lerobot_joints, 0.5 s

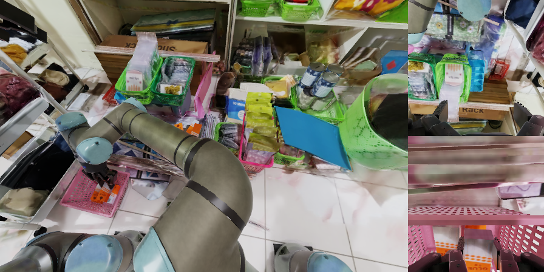R joints 146 -42 57 -94 -72 -118, 227 430 73, -37 0 -93, -12 -99 5, 37. L joints 91 -110 87 -101 -91 1, 440 441 551, 55 0 -84, -1 100 0, 87. Camera 77 0 750, 51 6 -86, 7 -100 -3
{"right_j1.pos": 146.3, "right_j2.pos": -41.5, "right_j3.pos": 57.1, "right_j4.pos": -93.5, "right_j5.pos": -71.9, "right_j6.pos": -117.5, "right_grip.pos": 42, "left_j1.pos": 91.0, "left_j2.pos": -110.5, "left_j3.pos": 87.2, "left_j4.pos": -100.5, "left_j5.pos": -91.1, "left_j6.pos": 1.2, "left_grip.pos": 100}

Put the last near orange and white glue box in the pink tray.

{"right_j1.pos": 146.3, "right_j2.pos": -41.0, "right_j3.pos": 58.0, "right_j4.pos": -95.1, "right_j5.pos": -71.9, "right_j6.pos": -117.5, "right_grip.pos": 54, "left_j1.pos": 91.0, "left_j2.pos": -110.5, "left_j3.pos": 87.2, "left_j4.pos": -100.5, "left_j5.pos": -91.1, "left_j6.pos": 1.2, "left_grip.pos": 100}
